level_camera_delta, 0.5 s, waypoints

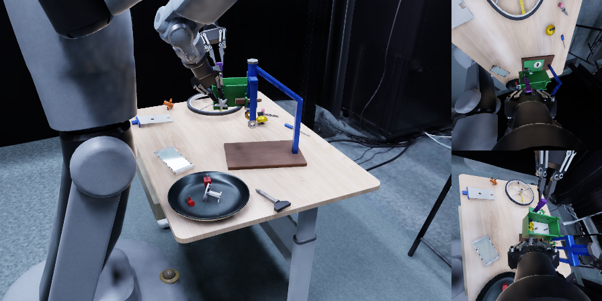R -18 441 1078, 35 83 42, 90 -42 8, 14. L -23 365 1191, 19 68 -71, 98 -18 9, 19. Camera 628, 0 49 87, 100 1 0

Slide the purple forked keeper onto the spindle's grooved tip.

R500500500501499500486 L500504489501505502486
